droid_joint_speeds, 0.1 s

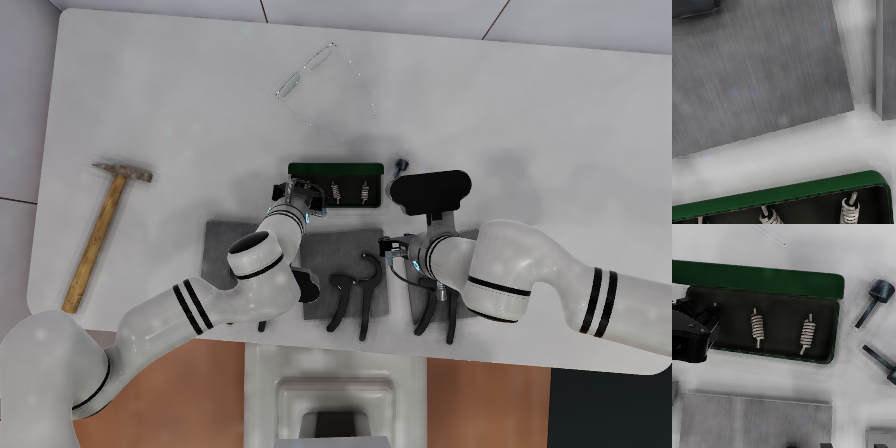R joints 64 80 -155 -95 70 56 70, 321 -104 99, 13 16 -98, 10 -98 -15, 28. L joints -55 -114 136 64 150 60 -59, 416 47 39, 40 -10 -91, 23 97 0, 22. Camera 303 -5 868, 6 0 -100, -2 -100 0

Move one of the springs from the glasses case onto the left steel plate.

[0.00, 0.00, 0.00, 0.00, 0.00, 0.00, 0.00, 0.52, -0.11, 0.00, 0.26, -0.19, -0.13, -0.23, -0.14, 0.66]
